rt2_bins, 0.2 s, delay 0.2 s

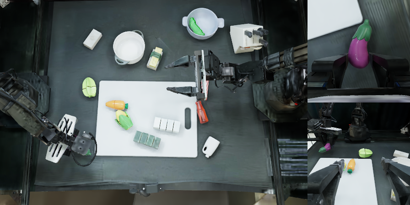R 16 -59 189, -1 100 -4, 100 1 1, 61. L -167 260 42, -14 -22 -96, -94 35 6, 32. Camera -281 -12 1048, 25 0 -97, -2 -100 -1

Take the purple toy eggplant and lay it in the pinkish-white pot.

0 128 128 128 128 128 128 0 135 117 139 108 144 137 172
